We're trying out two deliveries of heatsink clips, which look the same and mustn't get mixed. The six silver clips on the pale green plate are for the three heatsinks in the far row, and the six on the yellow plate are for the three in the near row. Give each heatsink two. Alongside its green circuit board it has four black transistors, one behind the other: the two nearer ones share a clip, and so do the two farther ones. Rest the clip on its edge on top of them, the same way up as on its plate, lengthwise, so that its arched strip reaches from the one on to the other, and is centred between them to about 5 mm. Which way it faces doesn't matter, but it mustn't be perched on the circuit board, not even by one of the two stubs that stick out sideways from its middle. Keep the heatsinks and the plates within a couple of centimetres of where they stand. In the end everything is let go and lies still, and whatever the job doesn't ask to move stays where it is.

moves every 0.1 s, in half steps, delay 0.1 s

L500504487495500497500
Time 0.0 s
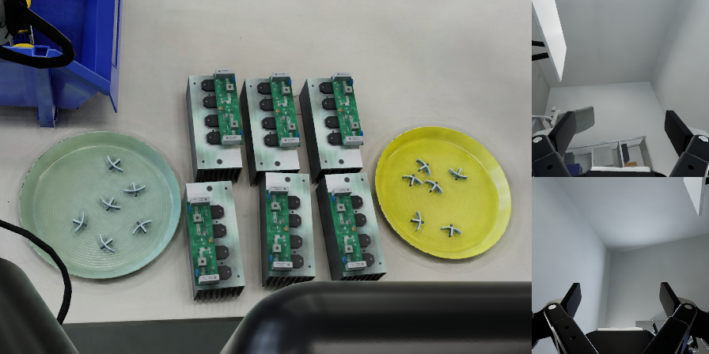C564 R590624406442476578537407499088e644622299 L489627409545481587492402483088e453624292

L498508476491502495500
L494522450481502490500
L489534431473502483500
L491550411464504478460
L488560405457502476460
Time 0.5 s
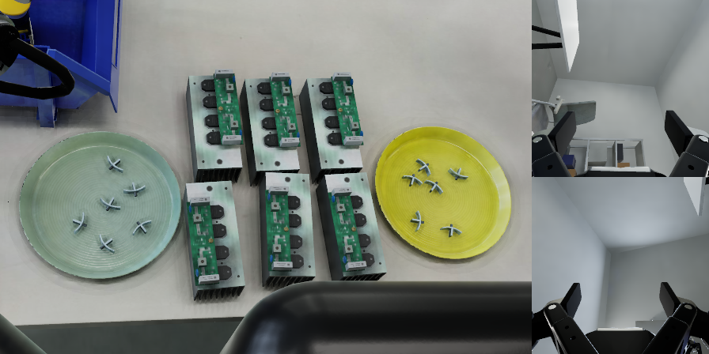C564 R590624406442476578537407499088e644622299 L488635394545495589477403506067e443623279

L491562406454498476460
L491562408453496475477
L494564409453494472489
L491566411453492472500
L492568413451488473500
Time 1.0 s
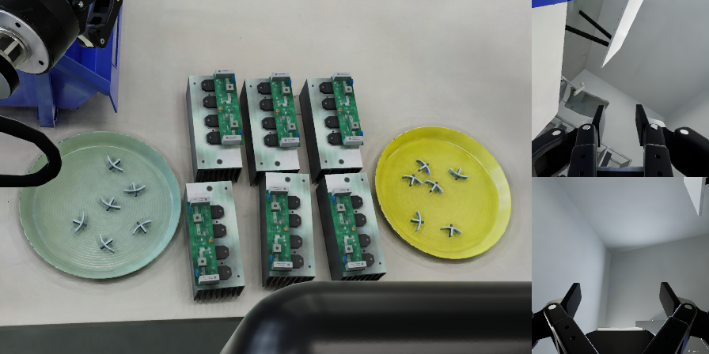C564 R590624406442476578537407499088e644622299 L486649373543519588454421540035e433619263

L492568416451486473500
L495568416453484475500
L493570417453480475500
L494572419455476475500
L494574421457474476500
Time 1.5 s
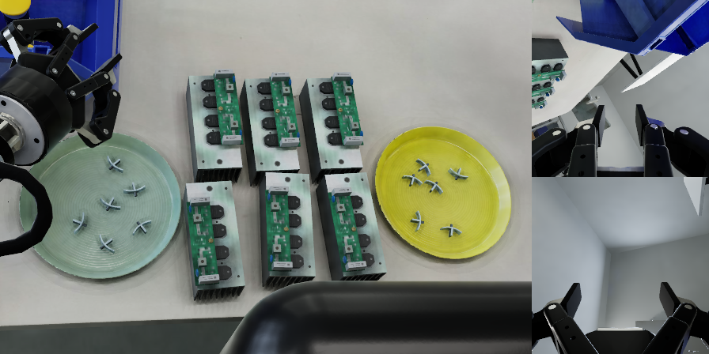C564 R590624406442476578537407499088e644622299 L484667352536547581429457556035e430615252

L495578423458474478500
L497578424459472479500
L498584426463470481500
L499586430466470481500
L500584438472476485500
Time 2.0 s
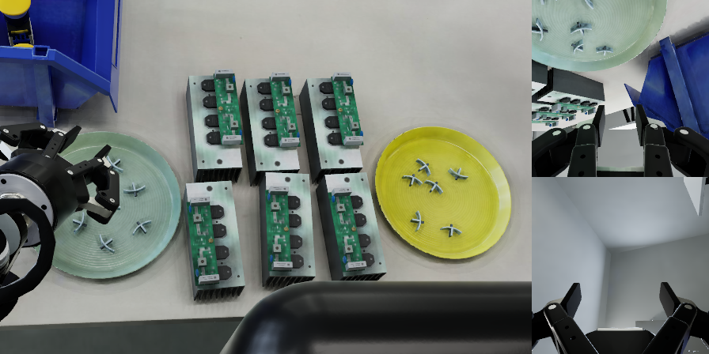C564 R590624406442476578537407499088e644622299 L482690332526569568410492542035e431618245

L497576450478480490500
L497558466484484493500
L502540477489490496500
L502520490496496498500
L500508494
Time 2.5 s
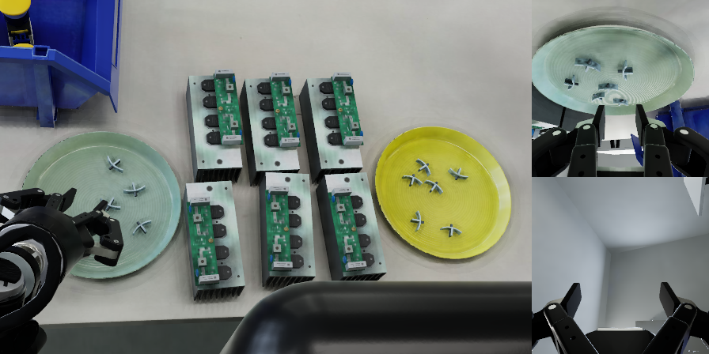C564 R590624406442476578537407499088e644622299 L482700326523574563406500534035e434623243

hold
hold
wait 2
L509506511
L518510521
L529514531
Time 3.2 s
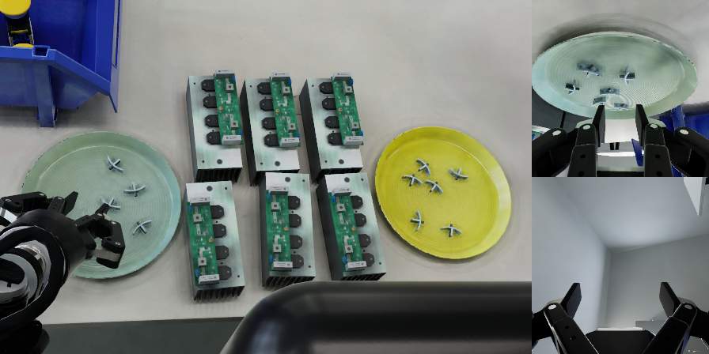C564 R590624406442476578537407499088e644622299 L483702327522575563406500534035e435626244

L530518532
L523524525
L517530517
L509528508
L505522503
